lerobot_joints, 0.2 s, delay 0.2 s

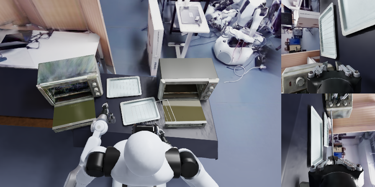R joints -108 48 8 131 -72 -20 8, 326 -111 126, 92 36 -16, 15 5 99, 4. L joints 78 -60 -29 -126 67 20 43, 499 274 122, 87 2 -50, -50 -1 -87, 27. Camera -140 24 1312, 53 -1 -85, 1 -100 2
{"right_j1.pos": -108.1, "right_j2.pos": 47.7, "right_j3.pos": 8.4, "right_j4.pos": 130.9, "right_j5.pos": -72.3, "right_j6.pos": -20.5, "right_j7.pos": 8.0, "right_grip.pos": 4, "left_j1.pos": 77.6, "left_j2.pos": -60.4, "left_j3.pos": -28.9, "left_j4.pos": -125.5, "left_j5.pos": 67.1, "left_j6.pos": 19.6, "left_j7.pos": 42.8, "left_grip.pos": 30}

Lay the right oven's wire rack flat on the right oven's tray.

{"right_j1.pos": -91.7, "right_j2.pos": 61.2, "right_j3.pos": -6.6, "right_j4.pos": 123.4, "right_j5.pos": -84.1, "right_j6.pos": -20.3, "right_j7.pos": -4.0, "right_grip.pos": 0, "left_j1.pos": 77.6, "left_j2.pos": -60.4, "left_j3.pos": -28.9, "left_j4.pos": -125.5, "left_j5.pos": 67.1, "left_j6.pos": 19.6, "left_j7.pos": 42.8, "left_grip.pos": 30}
